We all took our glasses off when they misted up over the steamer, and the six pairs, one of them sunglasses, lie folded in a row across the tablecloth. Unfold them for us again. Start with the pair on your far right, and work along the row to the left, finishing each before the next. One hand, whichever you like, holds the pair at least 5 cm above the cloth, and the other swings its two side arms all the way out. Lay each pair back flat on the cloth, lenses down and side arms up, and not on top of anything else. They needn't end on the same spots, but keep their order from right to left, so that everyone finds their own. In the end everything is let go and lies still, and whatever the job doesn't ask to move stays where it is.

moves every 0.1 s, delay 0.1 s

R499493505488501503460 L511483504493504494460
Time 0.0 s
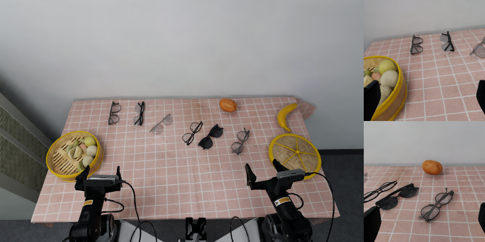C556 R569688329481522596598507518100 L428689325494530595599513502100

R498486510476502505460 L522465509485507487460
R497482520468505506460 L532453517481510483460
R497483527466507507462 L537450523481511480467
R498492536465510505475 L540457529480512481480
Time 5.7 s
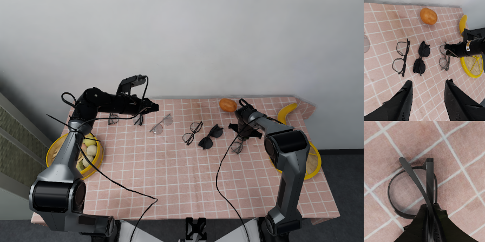C556 R571727376522597509587485452005 L476659367569563535572439467033

R459448508509488506500 L532532498497507474500
R444456507511484508500 L520519501499503482500
R439461505512482509500 L509508503501500491500
R438463502512482510500 L502500503501499497500
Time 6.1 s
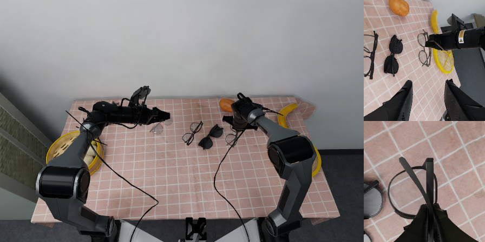C556 R560712378515597520593493463005 L485668366585545527552422465033

R437463501513482511500
R436462500514482512500
R436460497514481512500
R437459493514482512500
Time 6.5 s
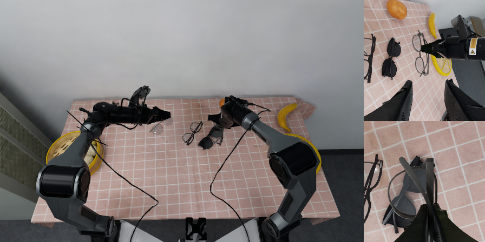C556 R540702377500594533598506483005 L486668366586544527551422465033

R438458490514482513500
R439456487514482513500
R441456484514482513500
R443455479513482514500
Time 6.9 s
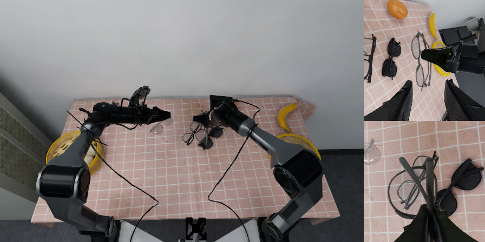C556 R521690373482588544598518504005 L486668366586544527551422465033

R444454477513483514500
R462466484509488510500
R479479492505494507500
R492488499503498504500
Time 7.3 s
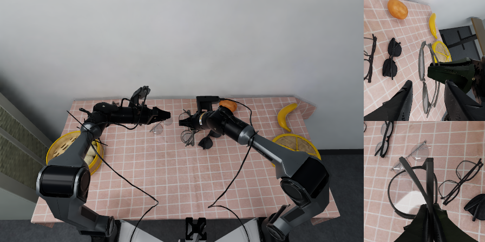C556 R507680366465580548593527523005 L486668366586544528551422465033

R495490501502499503500
R496490501502499503500
R496490501502499503500
R496490501502499503500
R496490501502499503500
R496490501502500503500
R496491501502500503500
R496491501502500503500
R497491502502500503500
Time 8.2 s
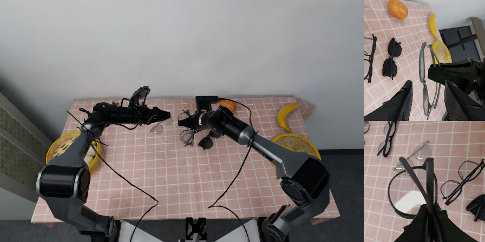C556 R506680366464580548593528523005 L486668366586544528551422465033

R497491502502499503500
R497490502502499503500
R496491501502499503500
R496490501502500503500
R496490501502500503500
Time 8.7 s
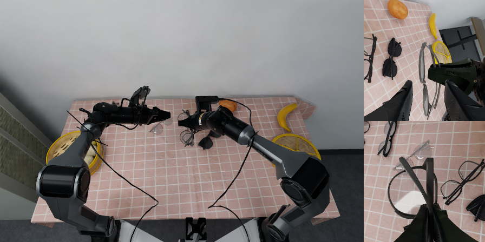C556 R506680366464580548593528524005 L486668366586544528551422465033

R497491502502500503500
R497491502502500503500
R497491502502500503500
R497490502502500503500
R497491502502500503500
R497491502502500503500
R497491501502500503500
R497490501502500503500
R497491502502500503500 L508510501499500499500
R497491502502500503500 L515518502498500497500
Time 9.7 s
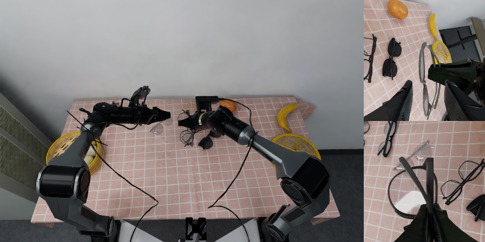C556 R506680366464580548593528523005 L486668367586544528551422465033

R497491502502500503500 L515517502498500497500
R497491502502499503500 L516516503
R497490502502499503500 L516512504
R496491501502499503500 L516510504499500499500
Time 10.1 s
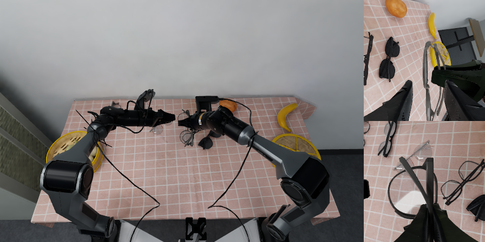C556 R506680366464580548593528524005 L491673367587542527549420466033

R497492501502500503500 L514509504
R497492501502500503500 L510507503
R497493501502500502500 L509506503
R498494501 L509505503
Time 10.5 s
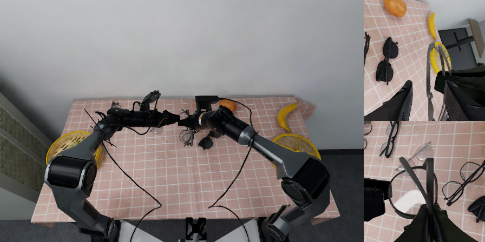C556 R505679366463580548593529524005 L494676368587541527549419467033

R498494501 L508503502
R499494502 L508503502
R499494502 L508502503
R499494502 L508502503
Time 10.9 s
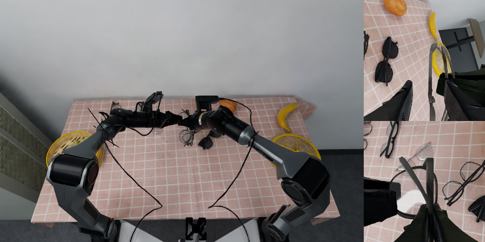C556 R505679366463580548593529524005 L497677369587542527549419468033

R498494501 L506500503
R498494501 L504498503
R499494501 L503497503501501500467
R499494502 L502497502501501500467
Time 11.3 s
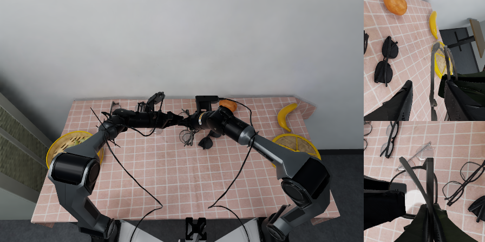C556 R505679366463579548593529524005 L498678369587542527549419468025

R499494502 L502498502501500500483
R499495501 L501500502
R498494501 L500500502
R498494501 L500500502
R498495501 L501500502
R498494501 L500500502
R498494501 L500500502
R498494501 L500500502
R498494501 L500500502
R498494501 L500500502
R498495501 L500500502
R499495501 L500500502
R499495501
R498495501
R498496501
R498496501
R498496500
R498496500
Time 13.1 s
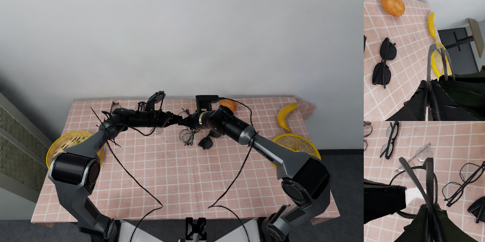C556 R506679367463579549593529524005 L498677369587541527548419467004

R498497500
R498497500
R498497500
R498497500
R498497500
R498497500
R498497500
R498497500
R499497500
R499498500
R498498500
R510505505500500501513
R523511510500500501513
R520511508500499501507
R515514504 L501497497
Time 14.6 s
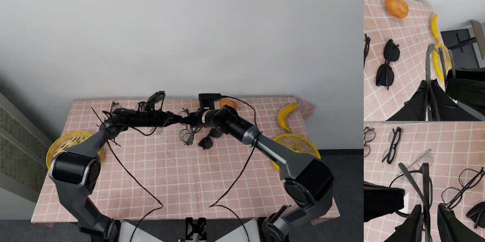C556 R508677368460576551592531526016 L498678370586542528550420468004

R510514501497501497500 L501496497
R511514501497502497500 L501497497
R513512495494504497500 L502497495506506501498
R515511489491505496500 L503498492512510503498
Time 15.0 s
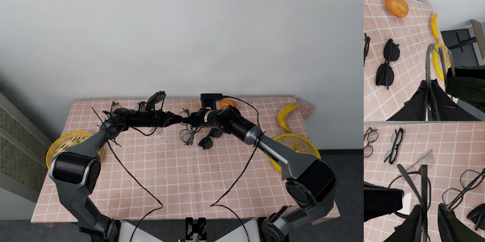C556 R508677369458576550591532527017 L498679370586543528550420468004

R517510484488506496500 L503499489518514505498
R517510482487506496500 L504499488520516506498
R517509481487507497500 L503500488521516506498
R516508481486507498500 L503500487520516506498
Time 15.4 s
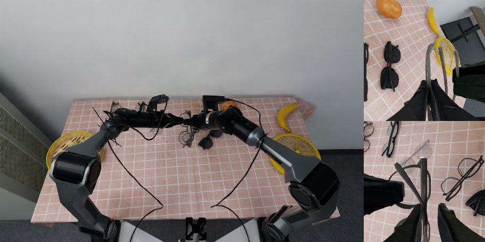C556 R510677364460580546592533521017 L499679368587543525550429449004

R517504483488507499500 L503501488519515506498
R517500485490507499500 L502501488518514505498
R511496488493507499489 L501501489516513505498
R504495488494506499489 L502500489514512504498
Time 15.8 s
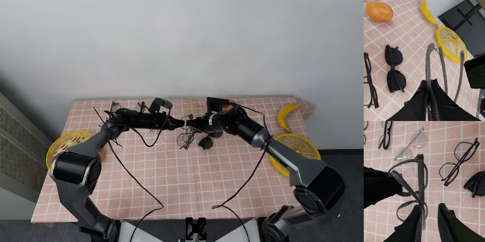C556 R513675359462583541592537512013 L500680366587545521545445430004

R499497489495506499500 L502499490512511502498
R496498489495505498500 L502498490512510502498
R500499489494505498500 L503498490513511502498
R504500489493505498500 L503499489514512503498
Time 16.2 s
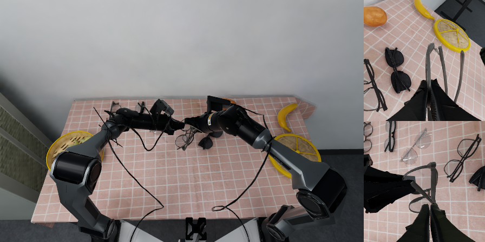C556 R510670356461582542592540506002 L501680364587546518540457419003

R508505487491504499500 L503500487517514503498
R509507485490504499500 L503499486518515503498
R509509482488504500500 L503499486519516503498
R508510480487504501500 L502500485519517503498
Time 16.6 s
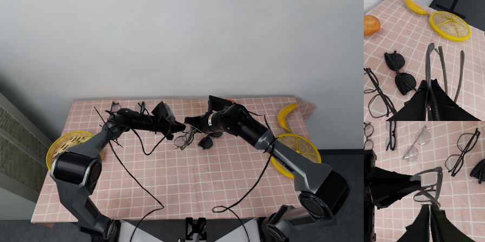C556 R511668353461583540591542501002 L501681362587548515529475408003

R508511480486503502500 L502500485520517503498
R509512480486503502500 L502500485520517503498
R509514485489502500500 L502499488513512501498
R507514489492501498500 L501498491506507500498
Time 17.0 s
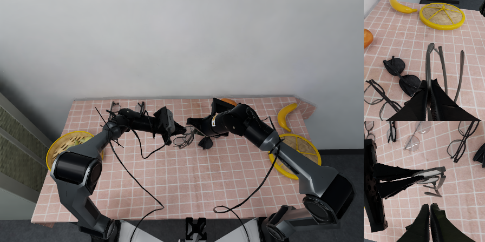C556 R511667348458584534588547494002 L502682359586549510514497401003

R507514493494501497500 L501497493502503499498
R506514494494501496500 L501497494
R514496491502498496530 L500494498491495497498
R522478486511496496530 L499490502481489495498
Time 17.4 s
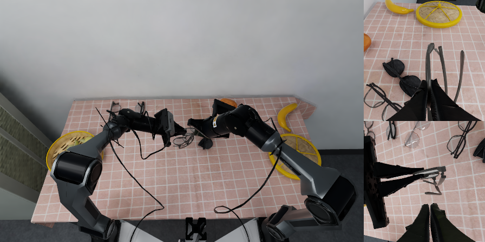C556 R512666347457584533588548493008 L502682358586550509511499401003

R530465487517495496517 L499487505473483493498
R534463491520494496500 L499484507471481492498
R536478492518496496500 L499481509470480491498
R537494490515497495500 L498479512471480490498
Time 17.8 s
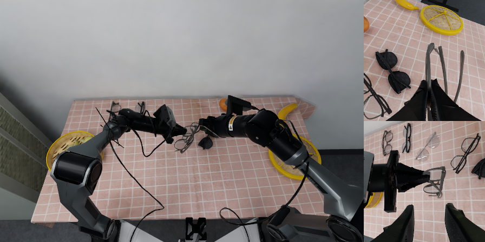C556 R520651343453574548586550509031 L502682358587549510526471408003

R525510498513502494500 L497478513471480490498
R513520506512505493500 L497478512472480489498
R490527519510508491500 L497478512471481489498
R473531526509509490500 L497478512471481489498
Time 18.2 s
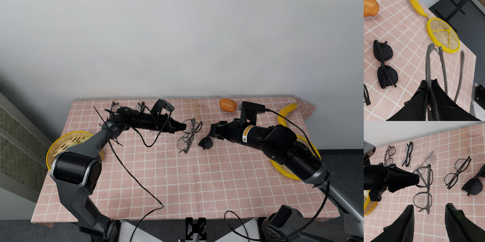C556 R526650343455565561588545517031 L502678362588545513541441431003

R462534524509509489500 L496477512471481488498
R458539519508509487500 L496478511471481488498
R474531512505507490500 L497481508482487491498
R491521508502505493500 L497484506492493494498
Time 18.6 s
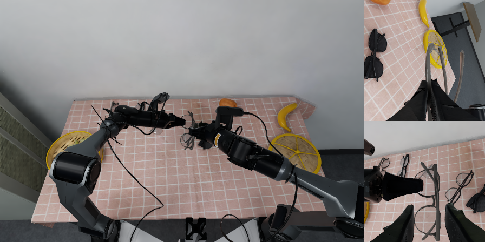C556 R513658348464561571592536515031 L501675365589541517545418464003

R504512505500504495500 L498486504499497497498
R507511504499503495500 L498487503501498497498
R507512504499503494500 L498488502502498497498
R507512504499503494500 L498489502502499498498
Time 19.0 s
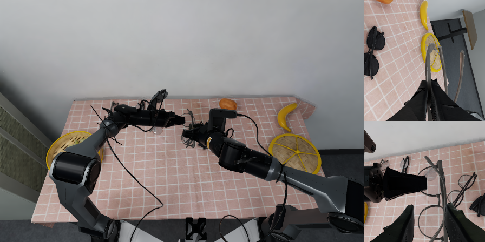C556 R510659349466560573592536514031 L501674366590540518544415470003

R507512504499503494500 L498489502502499498498
R507512503499503494500 L498489502502499498498
R507512503498503494500 L498489502502499498498
R507513503498503494500 L498489502502499498498
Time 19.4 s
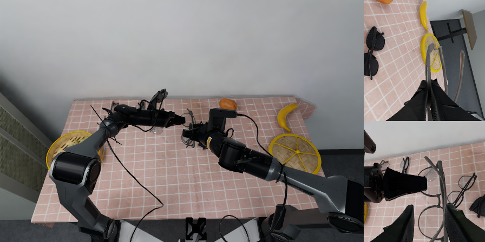C556 R510659349466559573592536515031 L501674366590540519544415470003

R508513504498503494500 L498489502502499498498
R507513504498503494500 L498489502502499498498
R507513503498503494500 L499491501
R507513503498503494500 L500493500
R508513504498503494500 L500496500
R508513504498503494500 L500497500
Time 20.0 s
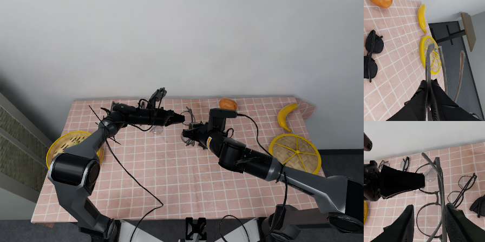C556 R510659349466559573592536515031 L501672366590539520544415469003

R507513503498503494500 L500497500
R507513503498503494500 L500498499
R507513503498503494500 L500498499
R507513503498503494500
R507513503498503494500
R507513504498503494500
R507513504498503494500
R506511503499502495500
R505509502499502496500
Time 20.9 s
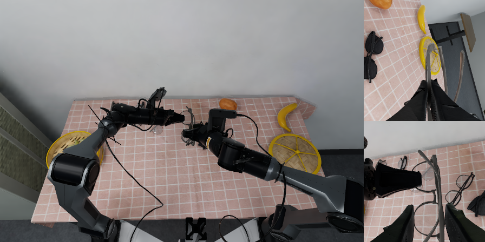C556 R511660349467560573593534514031 L500672366590539520544415469003

R505509502499502496500
R506509503499502496500
R506509503499502496500
R506509502499502496500
R503518523495491499500 L495506508505497505498
R500527536491483500500 L489512516509494510498
R498525537492482501500 L490512515508495509498
